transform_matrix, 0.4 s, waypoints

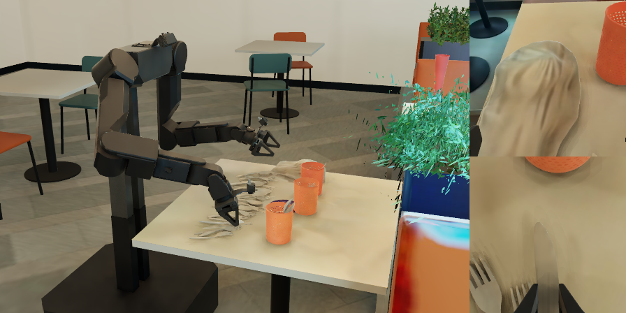R 476 -304 59, 37 13 -92, 38 -92 2, 14. L 440 251 117, 92 5 -38, 4 -100 -2, 99. Camera 1003 -1722 833, -33 88 -34, 94 35 0
right matrix: 0.849 0.382 0.365 0.476 0.360 -0.924 0.130 -0.304 0.387 0.021 -0.922 0.059; gripper: 0.014
left matrix: 0.380 0.044 0.924 0.440 -0.006 -0.999 0.050 0.251 0.925 -0.025 -0.380 0.117; gripper: 0.099

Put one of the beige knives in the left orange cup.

right matrix: 0.674 0.381 0.633 0.521 0.282 -0.924 0.256 -0.162 0.683 0.006 -0.731 0.127; gripper: 0.008
